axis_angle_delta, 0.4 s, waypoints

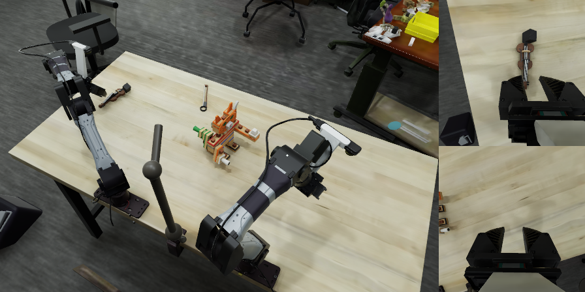R 223 -319 218, 49 -16 -86, -33 -94 -2, 45. L 360 621 72, 56 -26 -79, -22 -96 16, 45. Camera -382 -345 1064, 56 29 -78, 47 -88 0

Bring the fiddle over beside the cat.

right position: -0.1 -0.2 -0.2; rotation: -0.60 0.62 -0.50 1.4; gripper: 4.6
left position: -0.6 0.4 -0.5; rotation: 0.62 0.79 0.03 3.1; gripper: 4.5
